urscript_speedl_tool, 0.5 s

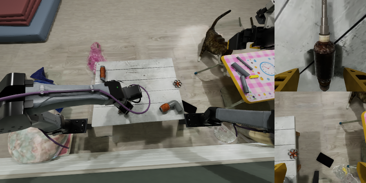R 444 306 321, -1 88 48, 100 -1 3, 93. L -67 578 124, 2 100 4, 76 1 -65, 58. Camera 615, 2 94 34, 100 -2 0

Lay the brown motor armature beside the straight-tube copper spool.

speedl(in_tool([0.000, 0.000, 0.000, 0.00, 0.00, 0.00]), a=5) # right
rq_move(0) # right
speedl(in_tool([-0.004, -0.001, 0.031, 0.00, 0.00, 0.00]), a=5) # left
rq_move(97) # left
